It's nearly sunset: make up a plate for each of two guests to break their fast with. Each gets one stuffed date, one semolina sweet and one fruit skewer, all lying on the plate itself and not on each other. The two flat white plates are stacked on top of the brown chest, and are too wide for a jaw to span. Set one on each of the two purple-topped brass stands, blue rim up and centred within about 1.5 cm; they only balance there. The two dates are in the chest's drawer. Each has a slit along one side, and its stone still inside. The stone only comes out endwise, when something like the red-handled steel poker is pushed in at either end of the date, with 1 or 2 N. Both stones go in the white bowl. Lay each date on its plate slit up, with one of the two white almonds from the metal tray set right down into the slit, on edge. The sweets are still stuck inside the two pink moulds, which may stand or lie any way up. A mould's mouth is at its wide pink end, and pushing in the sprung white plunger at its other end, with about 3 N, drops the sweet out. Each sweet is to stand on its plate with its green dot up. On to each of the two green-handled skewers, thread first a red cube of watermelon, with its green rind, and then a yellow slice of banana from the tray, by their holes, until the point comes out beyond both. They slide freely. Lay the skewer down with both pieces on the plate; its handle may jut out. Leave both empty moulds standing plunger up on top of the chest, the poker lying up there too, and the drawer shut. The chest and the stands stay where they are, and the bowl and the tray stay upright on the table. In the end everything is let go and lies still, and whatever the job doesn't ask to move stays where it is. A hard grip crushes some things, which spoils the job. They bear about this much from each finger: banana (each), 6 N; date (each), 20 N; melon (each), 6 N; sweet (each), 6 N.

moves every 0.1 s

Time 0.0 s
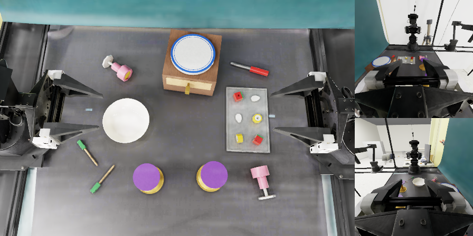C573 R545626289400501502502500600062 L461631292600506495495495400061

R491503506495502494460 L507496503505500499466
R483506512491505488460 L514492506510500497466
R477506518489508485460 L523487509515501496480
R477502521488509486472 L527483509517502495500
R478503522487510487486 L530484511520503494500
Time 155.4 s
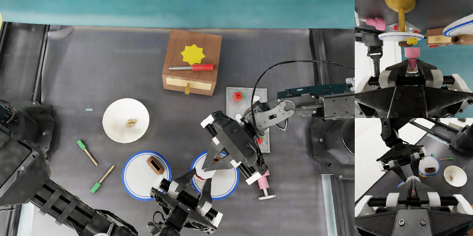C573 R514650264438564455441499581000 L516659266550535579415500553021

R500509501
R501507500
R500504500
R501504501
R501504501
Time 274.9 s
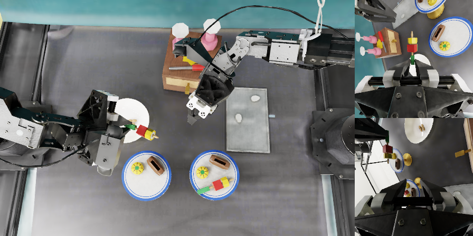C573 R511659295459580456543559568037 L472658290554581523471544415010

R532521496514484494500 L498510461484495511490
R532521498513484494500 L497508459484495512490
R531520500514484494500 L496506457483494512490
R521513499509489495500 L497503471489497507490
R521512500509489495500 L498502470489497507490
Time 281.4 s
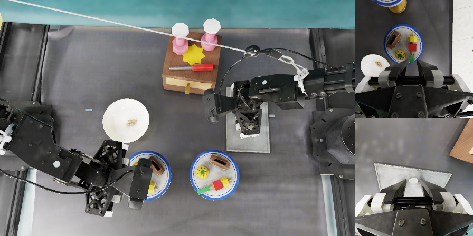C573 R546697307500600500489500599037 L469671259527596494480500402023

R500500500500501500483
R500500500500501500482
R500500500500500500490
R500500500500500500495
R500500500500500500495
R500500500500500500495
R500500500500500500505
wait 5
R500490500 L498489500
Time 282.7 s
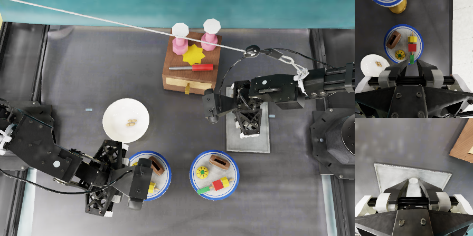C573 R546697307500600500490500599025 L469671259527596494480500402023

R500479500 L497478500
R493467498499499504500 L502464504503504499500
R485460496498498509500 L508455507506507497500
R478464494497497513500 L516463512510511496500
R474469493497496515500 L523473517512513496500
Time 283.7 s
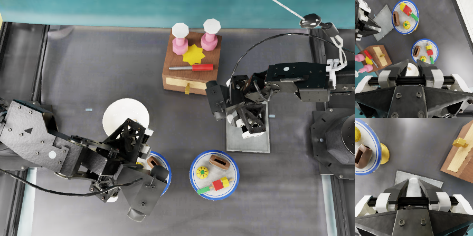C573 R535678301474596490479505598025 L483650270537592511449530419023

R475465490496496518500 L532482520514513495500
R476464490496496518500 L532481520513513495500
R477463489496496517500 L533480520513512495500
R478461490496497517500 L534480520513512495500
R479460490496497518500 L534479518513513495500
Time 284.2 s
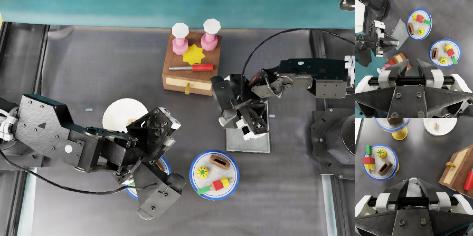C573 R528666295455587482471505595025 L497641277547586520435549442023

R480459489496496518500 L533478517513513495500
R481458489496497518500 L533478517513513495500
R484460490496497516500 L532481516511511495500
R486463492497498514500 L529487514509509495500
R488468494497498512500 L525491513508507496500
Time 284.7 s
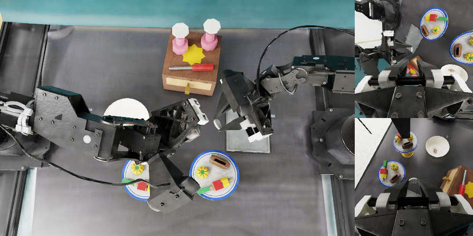C573 R523654290440576474464503593025 L509634282557579524429562466023

R490475496498499509500 L518494510505504497500
R492476497498499508500 L513498506502501498500
R492476498499499509500 L510501505
R493477498499499508500 L508502505
R493479498499500507500 L507502505
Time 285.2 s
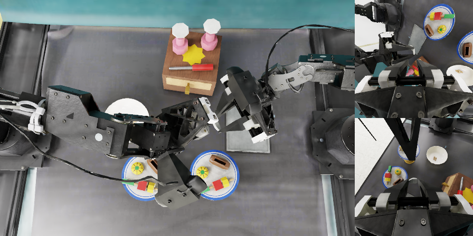C573 R522649288435570471462502592025 L513635284559577525429564471023

R493480499499500507500 L507502506
R493480499499500507500 L507502505
R493480498499500507500 L507502506
R494482499499500506500 L506500505
R494485500499500505500 L505499504
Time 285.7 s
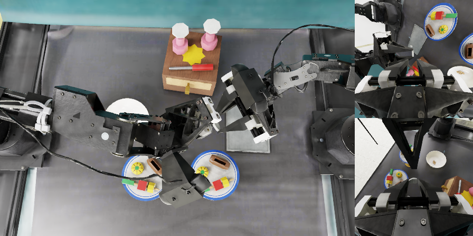C573 R521646287432567470461501592025 L514636284559577525429564471023

R495488500500500503500 L503498503
R495489501 L503498503
R495488502500500503500 L503498503
R495489500499500503500 L503497503
R496491501 L502499503
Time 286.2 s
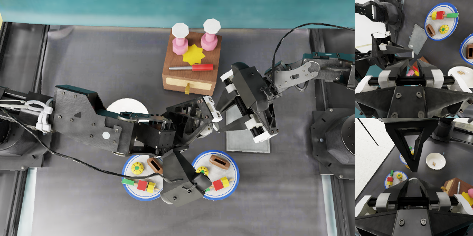C573 R520644287431565470461501592025 L515636285559577525429564470023

R498494501 L502498502
R499497501
hold
hold
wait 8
L503505501
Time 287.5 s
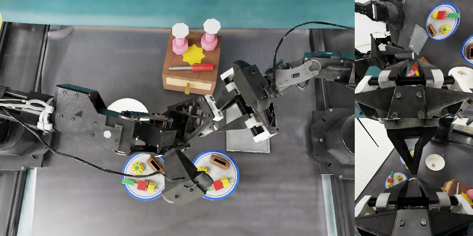C573 R520643287430564469461501592025 L515636285559577525430564470023

L505508502
L507509503499500500500
L506508503
L504507502
L503506501
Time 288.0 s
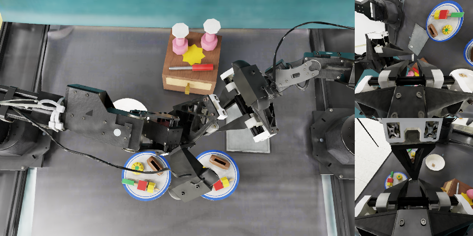C573 R520643287430564469461501592025 L518639286559577525430564469023

L504505501
L505507501
L504506501
L502503500
hold
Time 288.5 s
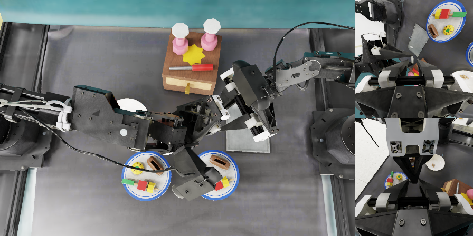C573 R520643287430564469461501592025 L519642287559577525430564469023

hold
hold
L500500499500501500477
L500500499500501500477
L500500500500501500490
L500499500500501500495
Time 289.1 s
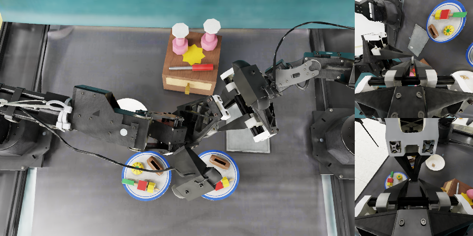C573 R520643287430564469461501592025 L519641287559577524430564469005

L499500500500500500495
L500499500500500500495
hold
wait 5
R500500500500500500514
R500500500500500500514
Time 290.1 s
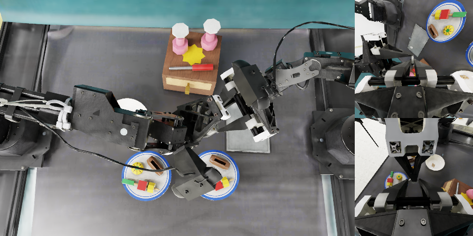C573 R519643287430564470461501592033 L519642287559577524429564469005

R500500500500500500509
hold
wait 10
R508493504 L493507497499500501495
R515486507 L486513493498499502495
R524492510504495498500 L475520489495496508495
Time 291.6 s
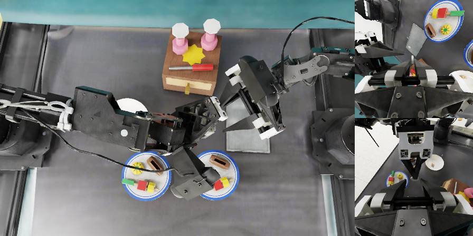C573 R523640288430564469459500591038 L517645287556579524428561467005

R528501511508490495500 L468520485491493513495
R525515509511486493500 L464519480489492516495
R521525506511484492500 L462519479489492517495
R518530506511483491500 L462517477489492518495
R518533507511483490500 L462515476488491518495
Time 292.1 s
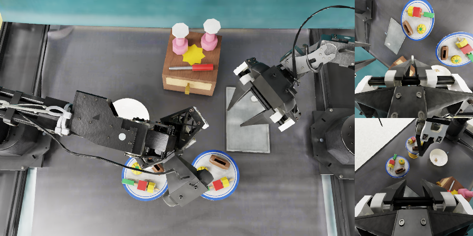C573 R532645292442575467439488578038 L503653281532593518421536450005

R520535509511484490500 L462512474488491518495
R521535510511484490500 L463511473488492518495
R522534512511484490500 L464512471489492518495
R522533513511484490500 L465513471489492518495
R523533515511484489500 L476518478493495513495
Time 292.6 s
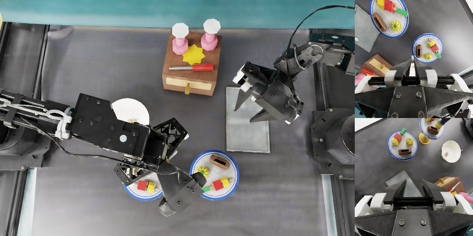C573 R539656297459586470420482557038 L488657272506600504424508436005

R523532517511483489500 L487523487496498507495
R524532519511483489500 L493519493499500503495
R525531520511484489500 L494513495
R525529521511484489500 L494508496
R524528521511484489500 L493507496
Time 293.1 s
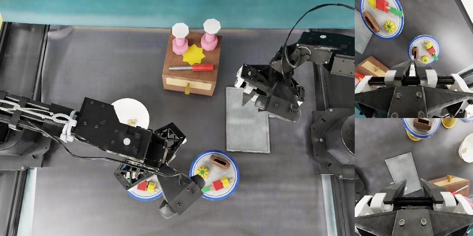C573 R547666306477595479406483530038 L487661270504600503424505435005

R524527523511484489500 L494506496
R524527524511484489500 L496504496
R524525526511484489500 L497503498
R523524526510484490500 L498501499
R518517517506490492500
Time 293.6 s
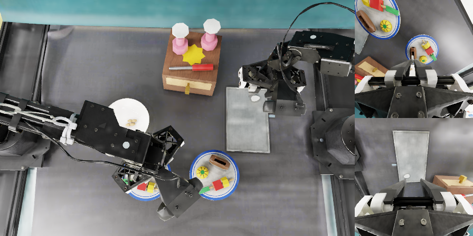C573 R555674317491599492400491504038 L486662269502600503424503435005

R516518514505492493500
R514519512505491493500
R513519513505491494500
R514518511504493493500
R512514507502496494500
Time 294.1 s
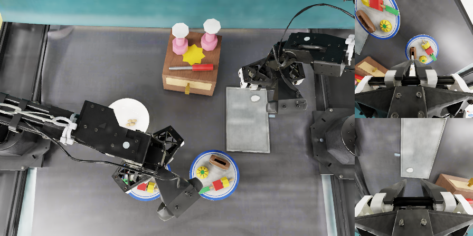C573 R557678323496600500400496492038 L486663269502600503424503435005

R510514502501498495500
R509515500500499496500
R509516499499499497500
R509516498499499497500
R509516498499499497500
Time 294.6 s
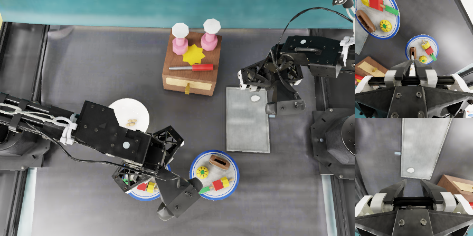C573 R558681324497600501401497490038 L486663269502600503424503435005

R509514497499499496500
R509511497499500496500
R508509497499500496500
R508508497499500496500
R508508497499500496500
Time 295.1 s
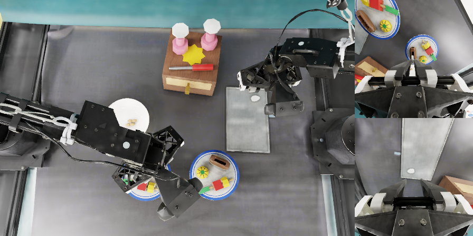C573 R558683324497600501401497490038 L486663269502600503424503435005

R508507497499500497500
R507506497499500497500
R507505497
R504503498
R502502499
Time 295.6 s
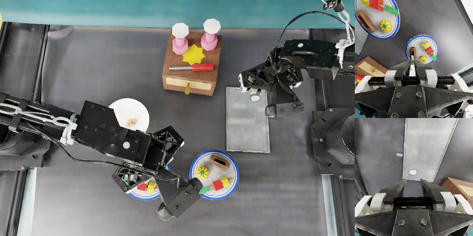C573 R560685323499600501400500490038 L486663269502600503424503435005

hold
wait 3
L501504500500501501495
L502505500501502501495
L501505499501503501495
L501505500501502502495
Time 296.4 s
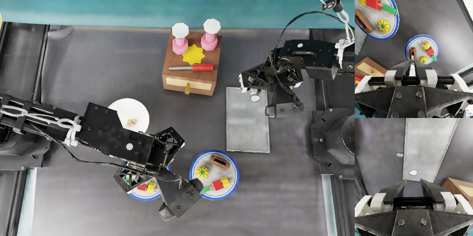C573 R560685323500600501400500490038 L486665269500600503424502435005

L501506499
L501504498
L502501499
L502500499
L501499498
L501499498
L501499498
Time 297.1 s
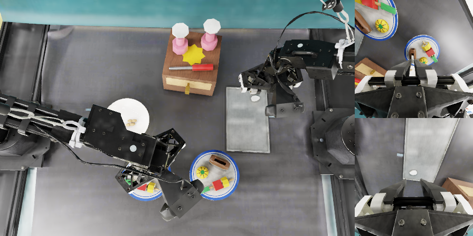C573 R560685323500600501400500490038 L486666269499600504423502436005

hold
hold
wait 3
L501500500
L501501500500500501495
L500502500
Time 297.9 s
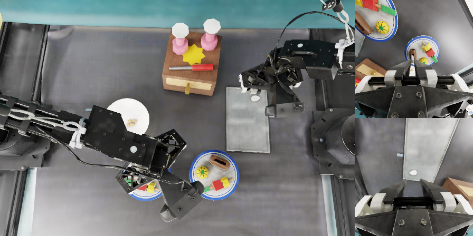C573 R560685323500600501400500490038 L486666269499600504423502437005

L500503501
L499504501
L500505501501500502495
L500506501
L499506501
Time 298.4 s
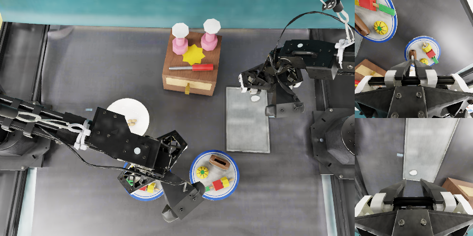C573 R560685323500600501400500490038 L486668269498600504423501437005

L499503501
L499502501
L499503501
L499503501
L499503501
L498502501
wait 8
L500500500500500500514
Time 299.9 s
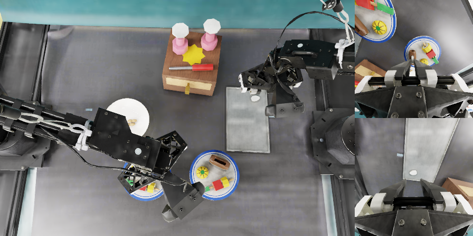C573 R560685323500600501400500490038 L486669269497600505423500437006

L500499499500500500511
L500499500500500500508
hold
hold
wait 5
R501511499499499500500
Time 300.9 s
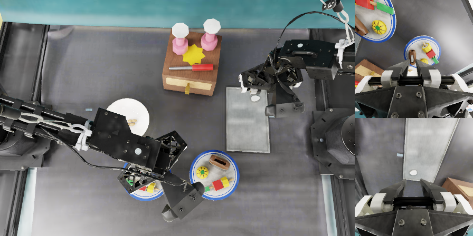C573 R560685323500600500400500490038 L486669269497600505423500437015

R500518499
R501522500499498500500
R501519500
R502513501
R502510501
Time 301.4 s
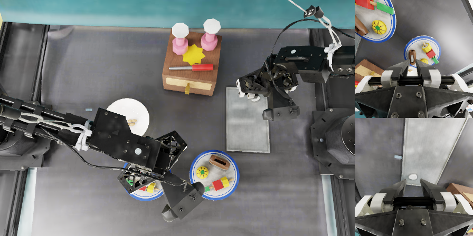C573 R560692323499600500401499488038 L486669269497600505423500437015

R501510501
R502511501
R502510501
R502510500
R502510500
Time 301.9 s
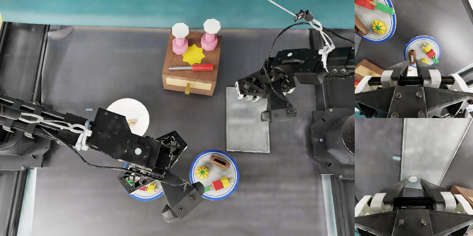C573 R560696323499600500401499488038 L486669269497600505422500437015

R502508500
R502505500
R502503500
R502502500
R502502500
R502502500
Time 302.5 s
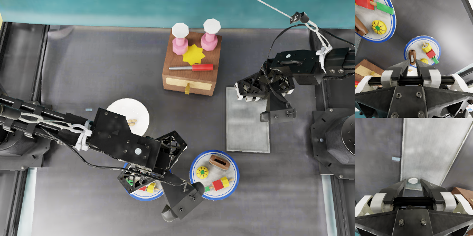C573 R560697323500600500401500488038 L486669269497600505422500437015

R502501501
hold
hold
R501500500500500499481
R501500500500500499481
R500500500500500500489
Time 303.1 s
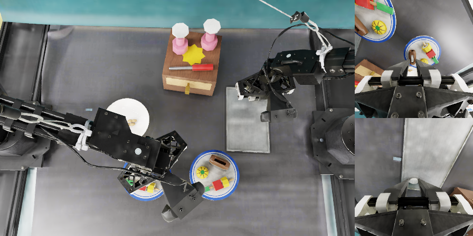C573 R560697323500600499401500488025 L486669269497600505422500437015

R499500500501500500495
R499501500500500500495
R499500500500500500495
R499500500500500500505
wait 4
R499490500 L501488500
R498478500 L502476500
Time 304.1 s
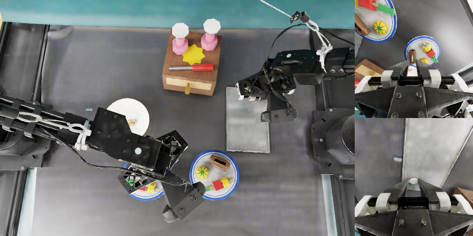C573 R561697322501600499401501489025 L486666269497600505422500437015

R493469491496503502500 L512471506498499493500
R486464483492506505500 L521470512496498486500
R481470475487508506500 L528469519495496481500
R478477472484509506500 L529469521494495480500
R476480470483509507500 L529469521494496479500
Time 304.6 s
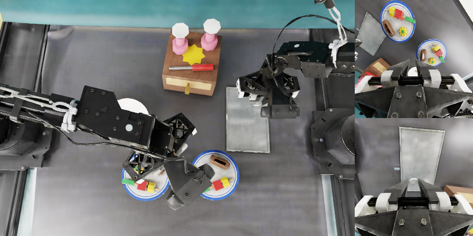C573 R557687314496598482400496501025 L496655274517599499425512435015

R475480471483509507500 L528468520494496479500
R475479471483509507500 L524468520494496480500
R475477471482509507500 L521469520494496481500
R474475472482508507500 L519467521494496481500
R473474473482509507500 L518466520494496481500
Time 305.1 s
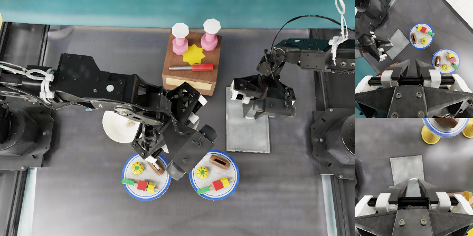C573 R548679302483589458402490517025 L507641281546588492434527430015

R480480483488506505500 L511477515495497487500
R480479484488506504500 L512479513495497487500
R477475481485507505500 L515478515495497485500
R473470478482509506500 L517489511496497489500
R472467479482510506500 L516504507497497494500
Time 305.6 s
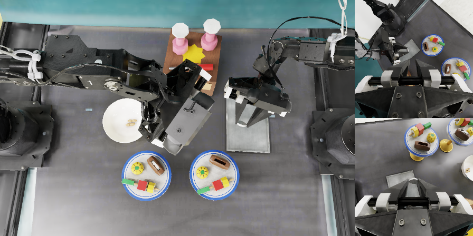C573 R540670294472577442406489532025 L514632286563577488443535426015

R471465481482510506500 L509510502
R471463482481509506500 L505512501
R471462484481509507500 L501509501
R472460485481509507500 L501509501
R474461488482509506500 L501509502
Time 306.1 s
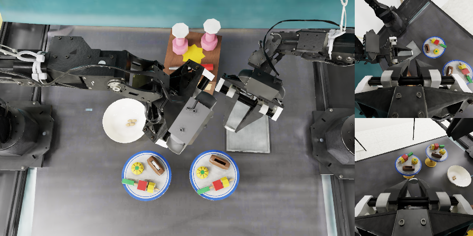C573 R530657289457557430413494548025 L516632286564576488444536426015

R477465491485507506500 L501509501
R480469493487506505500 L501507501
R486477495492503504500 L500504501
R488480496494502504500 L500502502
R489480496494502504500 L500501501
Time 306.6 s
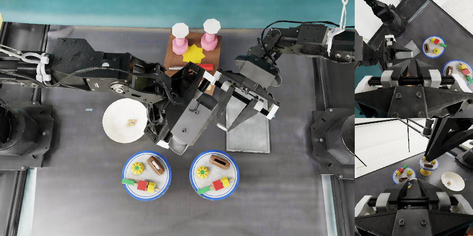C573 R524649287449545426417498556025 L516634286563577488443535425015

R489480496493502503500
R490481496494502503500
R491483496495502503500
R491483497495502504500
R491483496495502504500
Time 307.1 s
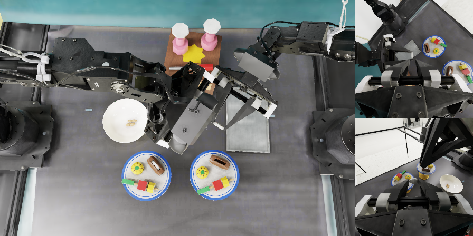C573 R522646287445538426420500559025 L516634286563577488443535425015

R491483497496501503500
R493486497497500502500
R494488497498500503500
R496490497
R496491496
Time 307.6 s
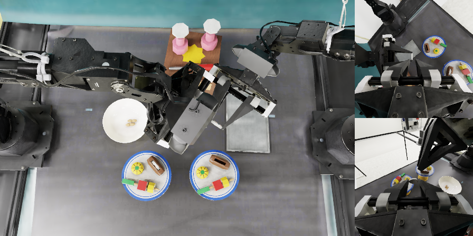C573 R521644287444535425421502561025 L516634286563577488444535425015

R497492497
R497491496
R497492497
R498494497
R499497498
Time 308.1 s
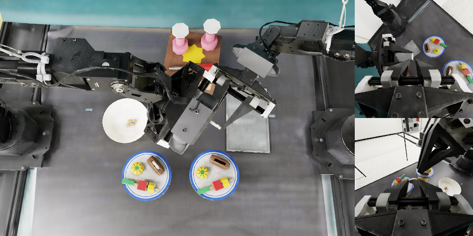C573 R520642287443534425420501560025 L516634286563577488444535425015

R500497499
hold
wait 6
L504504501
L506507501499501501500
L508508500
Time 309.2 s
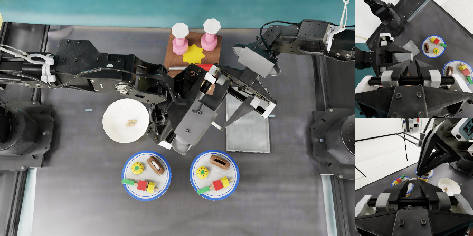C573 R520642286443534425420500560025 L516637286562577487443533425015

L508505502
L506501502
L506500501
L507502500
L508503500
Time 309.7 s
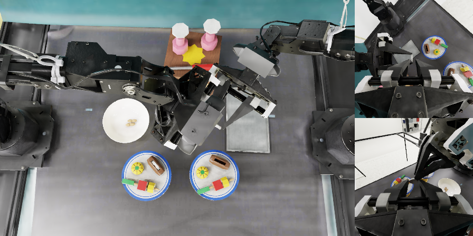C573 R520642286443534425420500560025 L518639286562578486443532425015

L507504500
L505502501
L503500500
L502500501
L502500501
